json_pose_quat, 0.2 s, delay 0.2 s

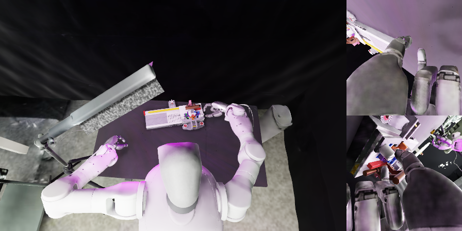R 560 -186 95, -17 66 -73, -97 -22 3, 30, tips -45 -76 198, -43 -115 198, -26 -79 97, -5 -80 91, 14 -85 82. L 342 362 76, 12 -51 -85, 67 67 -31, 23, tips -41 85 192, -41 118 192, -22 83 95, -3 85 90, 15 90 78. Camera 7 29 1301, 40 1 -91, 1 -100 -1
{"right": {"position": [0.560, -0.186, 0.095], "rotation": [0.217, -0.723, 0.585, 0.296], "gripper": 0.030, "thumb": [-0.045, -0.076, 0.198], "index": [-0.043, -0.115, 0.198], "middle": [-0.026, -0.079, 0.097], "ring": [-0.005, -0.080, 0.091], "little": [0.014, -0.085, 0.082]}, "left": {"position": [0.342, 0.362, 0.076], "rotation": [0.151, 0.334, 0.902, -0.229], "gripper": 0.023, "thumb": [-0.041, 0.085, 0.192], "index": [-0.041, 0.118, 0.192], "middle": [-0.022, 0.083, 0.095], "ring": [-0.003, 0.085, 0.090], "little": [0.015, 0.090, 0.078]}}

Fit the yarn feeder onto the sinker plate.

{"right": {"position": [0.560, -0.186, 0.094], "rotation": [0.216, -0.724, 0.585, 0.296], "gripper": 0.032, "index": [-0.043, -0.114, 0.198]}, "left": {"position": [0.327, 0.409, 0.095], "rotation": [0.155, 0.309, 0.926, -0.149], "gripper": 0.025, "thumb": [-0.041, 0.086, 0.192], "index": [-0.041, 0.117, 0.192]}}
